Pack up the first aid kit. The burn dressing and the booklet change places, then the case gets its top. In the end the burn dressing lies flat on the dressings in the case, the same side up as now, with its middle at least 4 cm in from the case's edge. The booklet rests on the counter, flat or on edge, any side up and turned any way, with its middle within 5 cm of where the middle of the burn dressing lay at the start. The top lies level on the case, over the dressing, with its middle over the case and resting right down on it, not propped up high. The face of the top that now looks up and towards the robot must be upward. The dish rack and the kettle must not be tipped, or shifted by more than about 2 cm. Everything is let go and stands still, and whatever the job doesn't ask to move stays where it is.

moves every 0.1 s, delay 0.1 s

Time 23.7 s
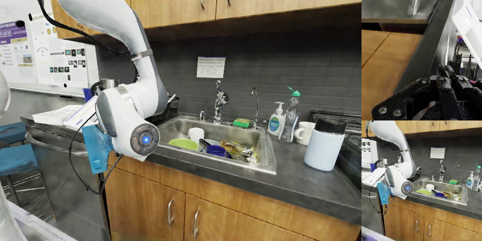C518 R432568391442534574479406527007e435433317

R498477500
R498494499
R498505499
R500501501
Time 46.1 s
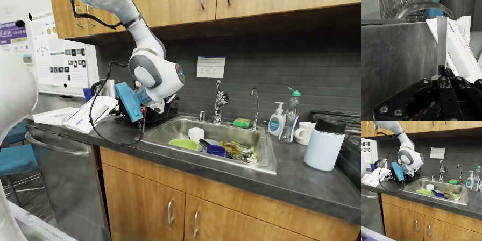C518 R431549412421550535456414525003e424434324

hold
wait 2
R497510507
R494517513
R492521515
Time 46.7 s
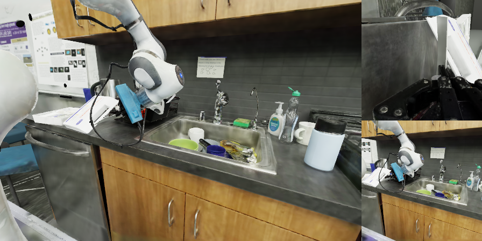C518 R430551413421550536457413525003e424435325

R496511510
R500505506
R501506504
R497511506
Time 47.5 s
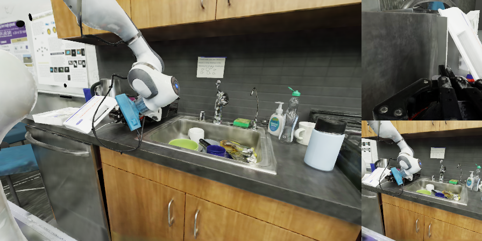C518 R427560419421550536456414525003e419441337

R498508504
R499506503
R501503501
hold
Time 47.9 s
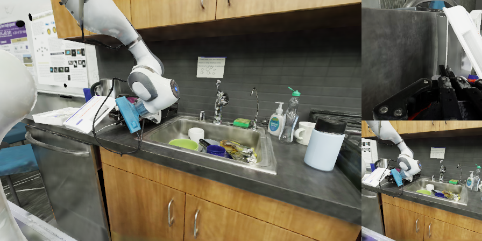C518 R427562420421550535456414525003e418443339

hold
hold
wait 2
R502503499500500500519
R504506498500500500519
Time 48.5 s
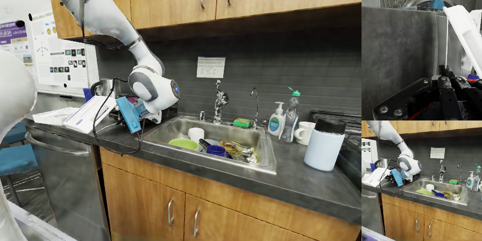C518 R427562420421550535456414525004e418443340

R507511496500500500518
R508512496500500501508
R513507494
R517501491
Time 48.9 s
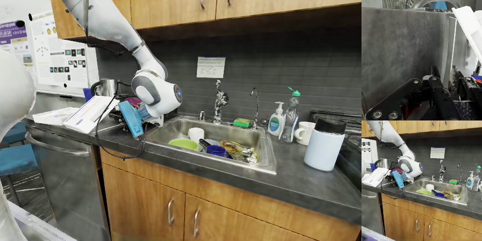C518 R430567418421550535457414526023e419445342

R517487488501500500540
R515477485500500500540
R503460488503501498540
R494452491505502497535
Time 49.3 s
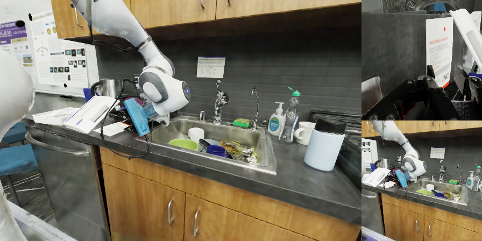C518 R437560413421549536457413524039e423442337

R481463502510504494526
R479480510514505492517
R476495515515506491507
R476495518515507491500
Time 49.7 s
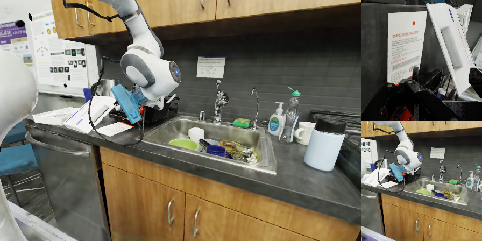C518 R430547416427549548450414512070e429431314

R478493518515507491500
R478493516516506492500
R480495515514506493500
R483496513512506494500
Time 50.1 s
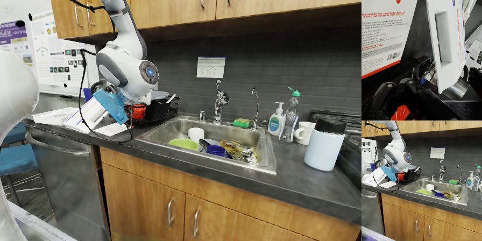C518 R421544423438544565440420497070e432430305

R486496510510504494500
R493497504505503497500
R495499503504502498500
R493497504505502498500
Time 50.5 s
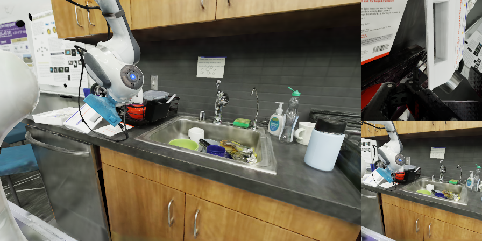C518 R417542427444540573435425491070e431430305

R492498505505502498500
R493500503504502497500
R495499504503502497500
R494499503503502498500
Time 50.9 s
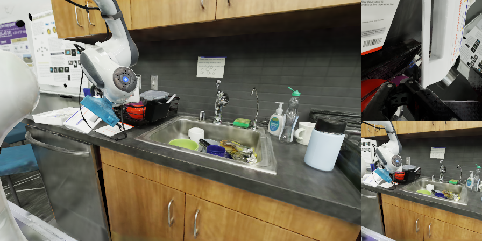C518 R414541429447536577432428487070e430429306

R493499503503502498500
R497500502503501499500
R498502500
R500502499
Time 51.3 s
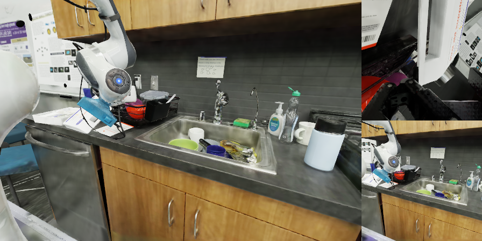C518 R412540431449534579430430485070e429429306

hold
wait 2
R495509507
R489517516
R486521522
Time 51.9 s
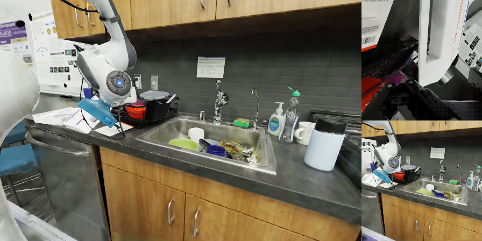C518 R412542432449534579431430485070e427430309

R485517522
R491509518
R493507515
R491507514
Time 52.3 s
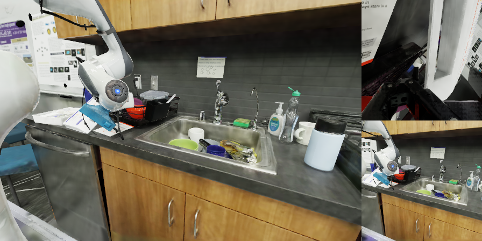C518 R406548440449534579430430485070e417433321

R490507515
R494504509499501500460
R499502503499501500460
R501499499500501500460
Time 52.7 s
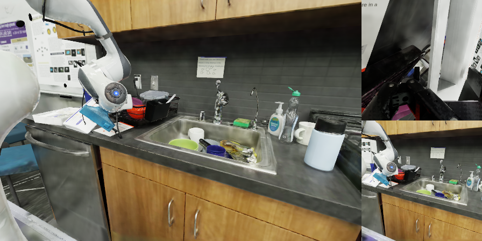C518 R403551445449534579430430486062e413435326

R500499499500500500460
R502503499499500499460
R502504499499500499460
R502504499499500499460
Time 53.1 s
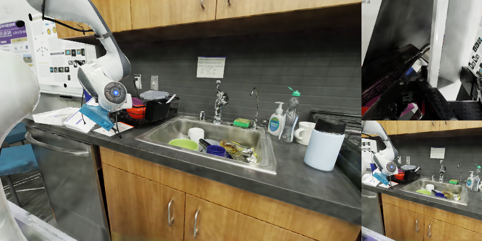C518 R403549444449533579431429485050e413435325

R502504499
R502504499
R502504499
R502504499
R501501499
R501499498
R499493496
R497488494
R495480491
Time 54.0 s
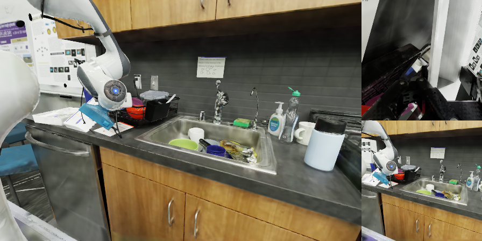C518 R403548444449535579430430486047e415434323

R493475490501500500460
R491467487500500500460
R490462485500500500464
R489458484500500500471
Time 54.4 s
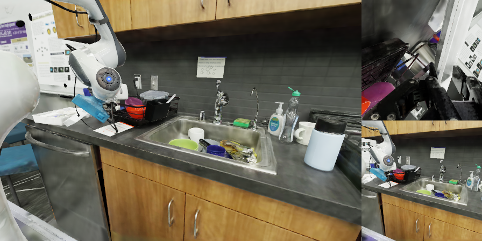C518 R400538440449535579430430486027e423430312

R488459485501500501477
R491475491500500501482
R496491497500500501484
R497499500500500502484
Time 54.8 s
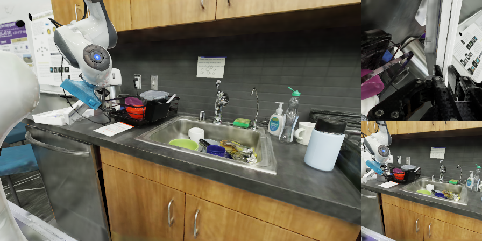C518 R398526435450536579429431487016e432429299

R496496501501500502484
R498494501
R498494501
R498494501
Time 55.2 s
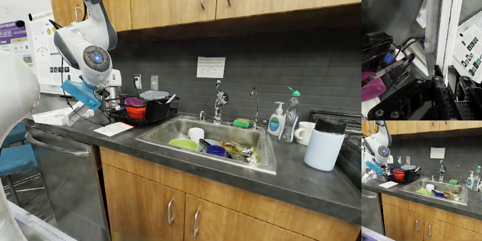C518 R398527435450536579429431487016e432429300

R497494501
R497494501
R498496500
R498496500
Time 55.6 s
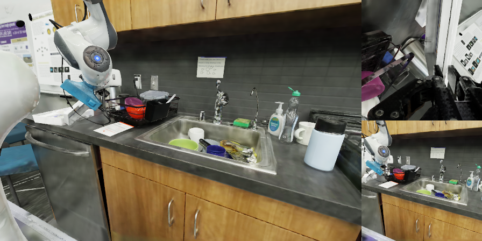C518 R397526435450535579429431487016e432429300

R498496500
R499497500
hold
hold
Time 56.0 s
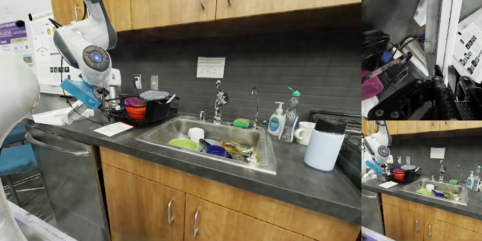C518 R397525435450535579430430486016e432429299

hold
R494497500496499507490
R489495502492497513490
R486495502491495514490
R488496504490497514490
R485497505490497514490
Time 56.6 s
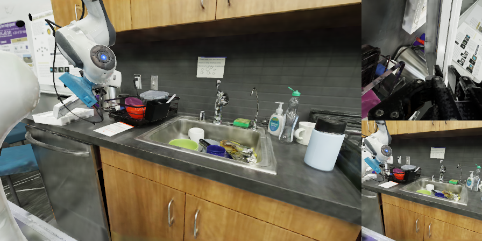C518 R393523436441533574444418492016e432429300

R483497508490496514490
R478499515491497514490
R473502520491497513490
R481503515494498507490
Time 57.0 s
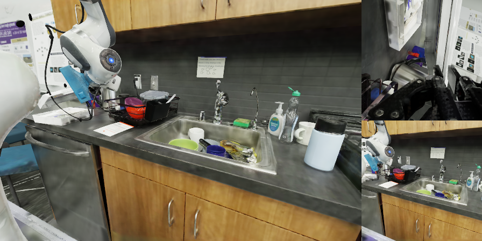C518 R385522439432529567463407503016e428429305

R484504517497499503490
R482503520498500504490
R476506523498499504490
R474510525497499502490
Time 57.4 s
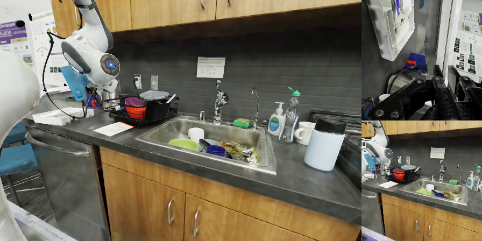C518 R377523446428527564469405507016e419431314

R476505525498500503490
R479503523498500504490
R477508523498499503490
R477509524498499503490
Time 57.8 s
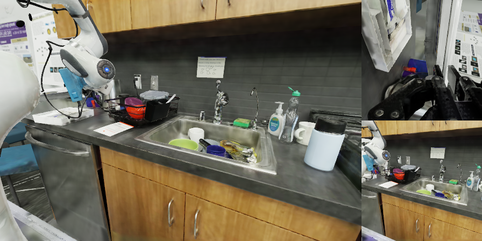C518 R366526455427526563473404509016e408435324

R479508523498500502490
R480511521
R484510519499500501490
R486510518
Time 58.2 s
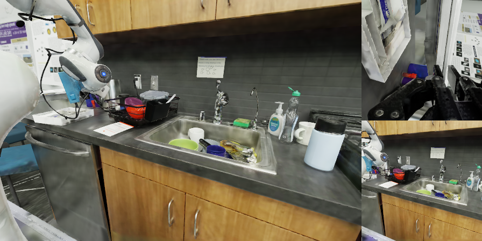C518 R358530464426526562476404511016e400440331

R491507510
R493506508
R494505507
R493508510
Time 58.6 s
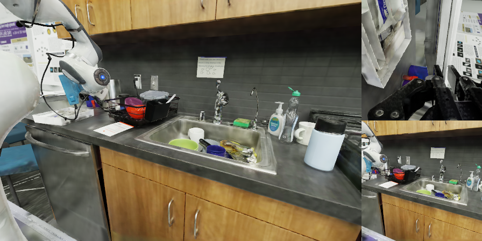C518 R354532468426526562476404511016e397443335

R492507508
R494504506
R496504505
R496505506
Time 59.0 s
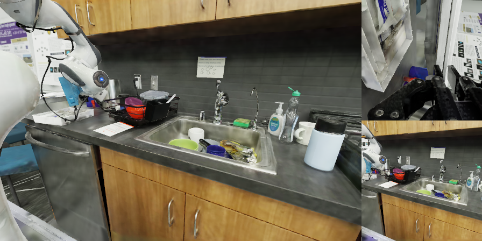C518 R352535470426526562476404511016e394446337

R495505507
R495504505
R498502503
hold
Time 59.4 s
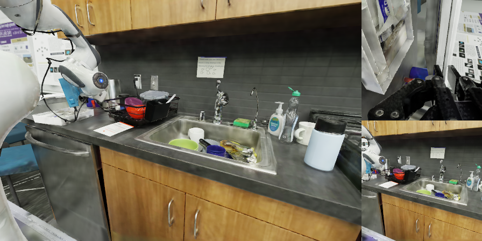C518 R350536472426526562476404511016e393447339

hold
hold
R498501500
hold
hold
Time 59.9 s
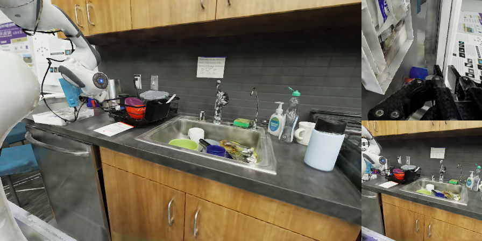C518 R350536472425526562476404511016e393448339

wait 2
R497509503
R495516505
R494516506
R496511505
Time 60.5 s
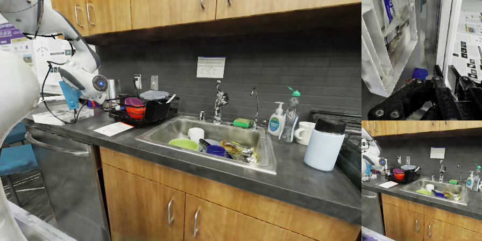C518 R349540473426526561476404512016e391450341

R498507503
R498509502
R497509502
R498503502
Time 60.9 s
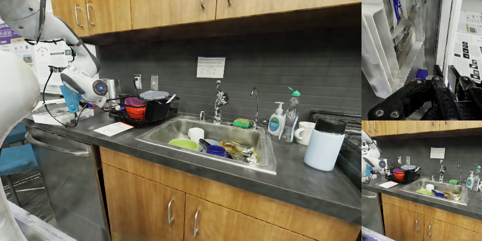C518 R348545474426526561476404512016e390453343

R499502500
R500505500
R500508499
R500506500
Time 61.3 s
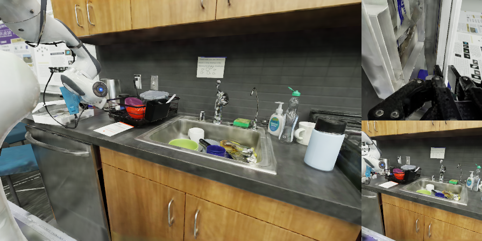C518 R347546475426526562476404512016e389454344

R500503500
hold
hold
hold
hold
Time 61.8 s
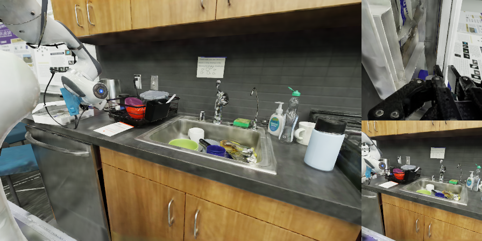C518 R347547475425525562477403512016e389455345

hold
hold
R500502500500500500518
R500503500500500500518
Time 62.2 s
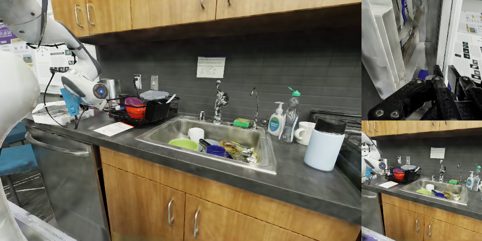C518 R347547475425525562477403512016e389455345

R501507499500500500529
R502507500500500501521
R502507500500500501512
R502508500
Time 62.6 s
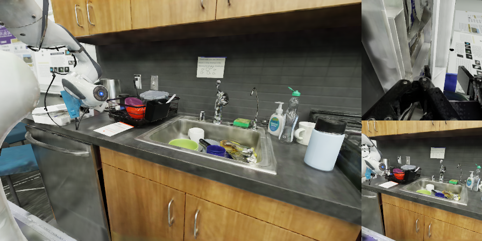C518 R348551474426526561476404512044e388456346

R501507500
R502508500
R507503496
R512498491
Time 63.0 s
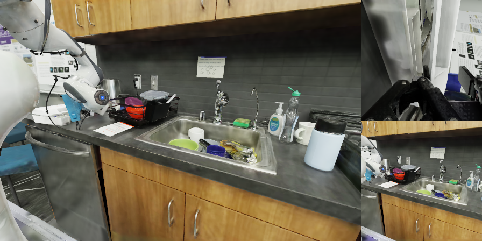C518 R348555474426527561476404512045e388457347

R515494488
R514494486
R513492486500499500540
R512489485499499499540
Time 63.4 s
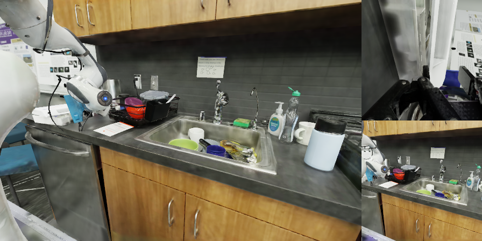C518 R354555470426526562476404512046e391454345

R508475483497500497540
R503465482495500495531
R499459481494500493521
R501462482493500493512
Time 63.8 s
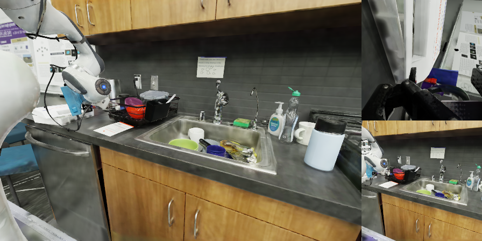C518 R356545464427533560470406516081e396446337

R503466482493500494500
R502465483494500494500
R501479489496500497500
R500494494
